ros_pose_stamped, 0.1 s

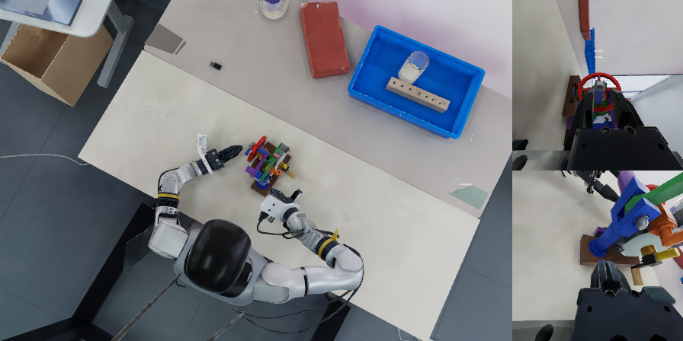R 242 -41 49, 45 69 -57, 88 -21 43, 0. L 316 105 78, 78 -62 2, -3 -1 100, 23. Camera 49 -72 1468, 16 7 -98, 40 -91 0
right_pose: {position: {x: 0.2418, y: -0.0408, z: 0.0490}, orientation: {x: -0.634, y: -0.620, z: -0.450, w: 0.101}}
right_gripper: {position: 0.0000}
left_pose: {position: {x: 0.3162, y: 0.1047, z: 0.0782}, orientation: {x: 0.635, y: 0.297, z: 0.317, w: 0.638}}
left_gripper: {position: 0.0233}

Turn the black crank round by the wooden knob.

right_pose: {position: {x: 0.2445, y: -0.0593, z: 0.0723}, orientation: {x: -0.638, y: -0.610, z: -0.447, w: 0.148}}
right_gripper: {position: 0.0360}
left_pose: {position: {x: 0.3154, y: 0.1137, z: 0.0814}, orientation: {x: 0.663, y: 0.265, z: 0.310, w: 0.627}}
left_gripper: {position: 0.0241}
